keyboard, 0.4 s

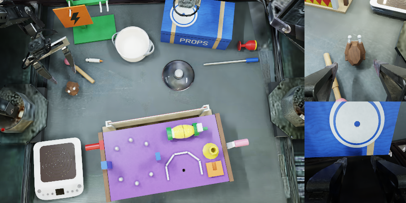R 104 817 536, 0 100 1, -99 0 14, 41. L -304 891 281, 43 55 -72, -86 1 -50, 63. Camera 949, -1 98 21, 100 1 0

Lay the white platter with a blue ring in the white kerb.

R> f15 w2
